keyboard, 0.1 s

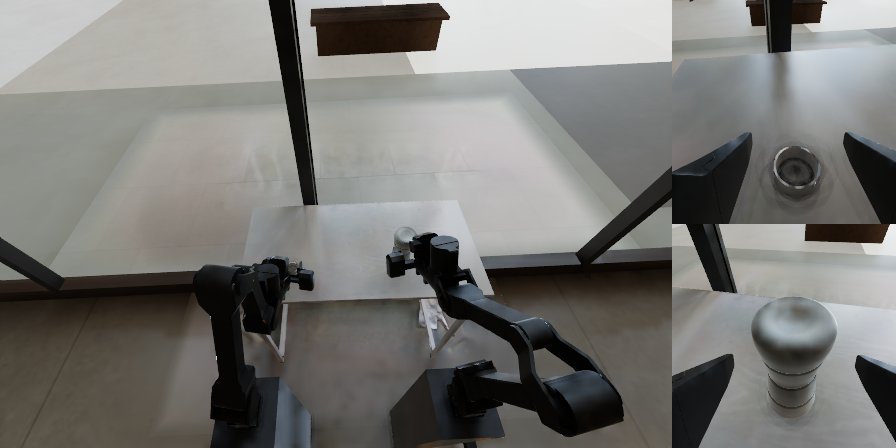R 186 681 460, -21 46 86, 97 3 23, 86. L -170 789 481, 15 39 91, 99 0 -16, 66. Camera 845, -2 78 63, 100 3 0

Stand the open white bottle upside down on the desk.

R> d1 r3 s3 x1 L> r4 s2 z2
